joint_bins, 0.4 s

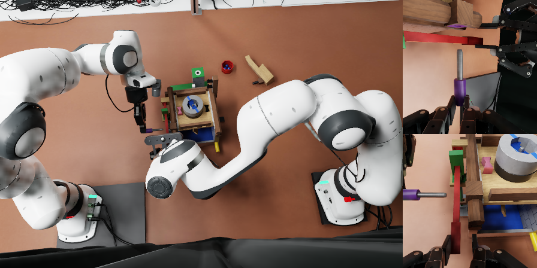R joints 53 38 42 -95 -66 107 118, 165 135 171, 59 0 -81, 4 -100 3, 33. L joints -56 7 22 -128 -26 94 66, 235 237 197, -71 -2 -70, -70 -5 71, 16. Camera -165 28 1171, 35 -1 -94, -6 -100 -1

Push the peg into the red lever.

128 128 127 128 128 129 128 93 128 128 128 128 128 128 128 0
